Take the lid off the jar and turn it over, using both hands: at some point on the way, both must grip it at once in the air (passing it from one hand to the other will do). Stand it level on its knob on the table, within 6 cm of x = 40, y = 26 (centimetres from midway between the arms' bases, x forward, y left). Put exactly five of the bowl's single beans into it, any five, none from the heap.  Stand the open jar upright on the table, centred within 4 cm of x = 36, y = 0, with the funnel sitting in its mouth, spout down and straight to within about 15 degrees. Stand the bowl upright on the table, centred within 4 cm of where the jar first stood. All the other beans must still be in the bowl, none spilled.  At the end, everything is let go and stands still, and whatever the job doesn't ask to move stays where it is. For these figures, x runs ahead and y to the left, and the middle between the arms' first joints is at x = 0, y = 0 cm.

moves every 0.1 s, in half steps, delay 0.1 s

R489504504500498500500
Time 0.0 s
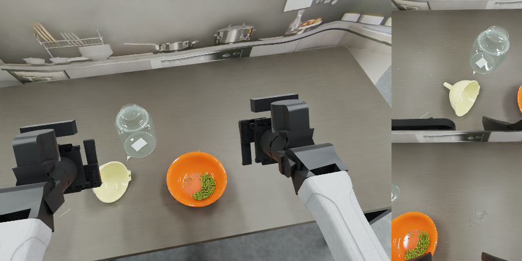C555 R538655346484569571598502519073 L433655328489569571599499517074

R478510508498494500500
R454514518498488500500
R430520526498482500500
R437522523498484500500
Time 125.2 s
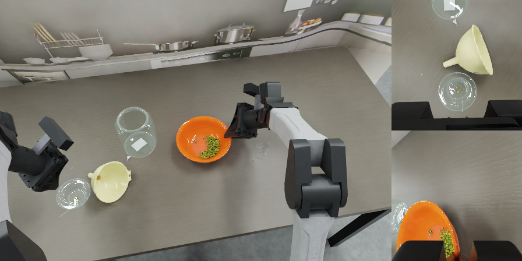C555 R523696383440569540579559515004 L408675331527592528571501429022

R509498504
R510498502
R510498502
R510498502
R509498504
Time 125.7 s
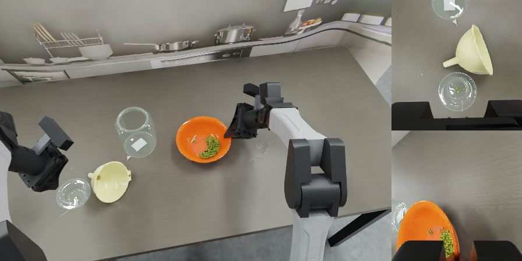C555 R523696384440569540579560516004 L408675331527592528571501429022

R508498501
R502496502
R500496502
R498496502
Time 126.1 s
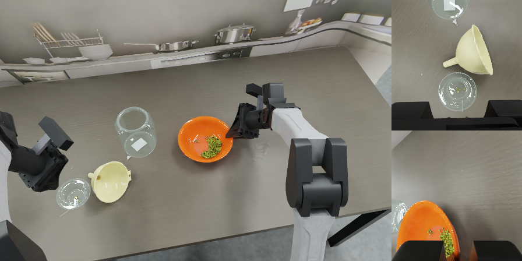C555 R525696384439568540578561516004 L408675331527592528571501429022

hold
hold
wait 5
R500498502500500500520 L501496508
R500496502500500500520 L499494516502496498500
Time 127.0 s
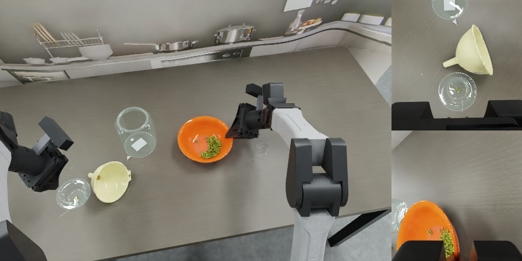C555 R524696384438568540577561516006 L408675331527592528571501430022

R500496502500500500517 L509490528505488493500
R503498505 L520488534505480485500
R510486514505502497500 L533486542506472477500
R516474523509504497500 L543484546509466471500
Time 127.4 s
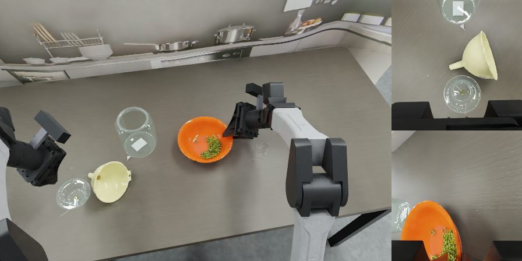C555 R524695384437567540577562517024 L407673334526591532576501435022

R529454530511504498500 L551484548508464469500
R541440530511504496500 L557484545506464467500
R536446525511502498500 L549488535503472472500
R514456488505498497500 L549488535503472470500
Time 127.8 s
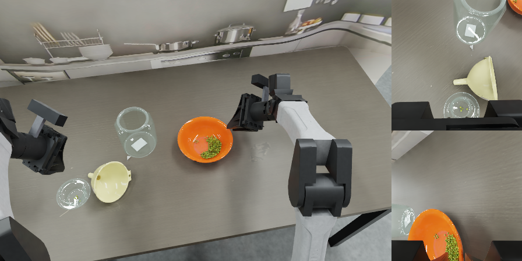C555 R528688388438565544577561517024 L412670341529586541586495450022

R493464450494496497500 L548486541505468470500
R487466449496496497500 L543490534505474474500
R466450464507500497500 L546490526501476474500
R441446475509504495500 L546492526501476474500
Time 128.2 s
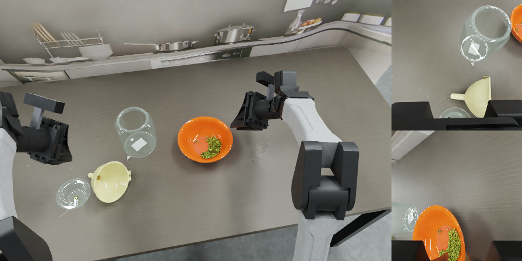C555 R529684385438566543577562516024 L416668347531581549592488463022

R425452479507506495500 L544490528501476474500
R416456481507510497500 L548490529501474472500
R422458484507514497500 L547490531501472472500
R429460486505516497500 L548490529501472472500
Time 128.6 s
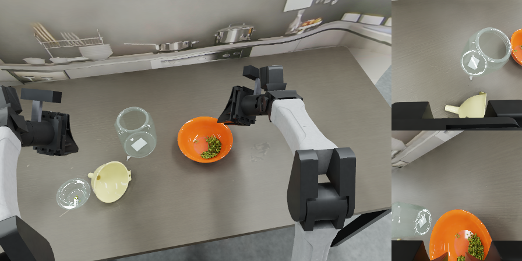C555 R517676384438563547577560521024 L419665353531576557595480475022

R429458486503516496500 L551494523499472469500
R429456487505516497500 L549492523499472469500
R428452491509518497500 L549488523501472470500
R428444495511518498500 L547482522501472472500
